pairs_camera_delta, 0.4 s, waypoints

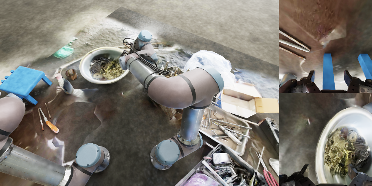R -89 -223 1046, -41 34 85, -84 -51 -20, 87. L -839 65 978, 17 -16 97, -96 -23 13, 70. Camera 974, 1 -52 -85

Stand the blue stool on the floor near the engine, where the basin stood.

R: position x=+0 y=+0 z=+0 rotation rx=+0.0 ry=+0.1 rz=-0.1 | L: position x=+12 y=-19 z=+55 rotation rx=+0.0 ry=+0.0 rz=+0.1 grip=+1
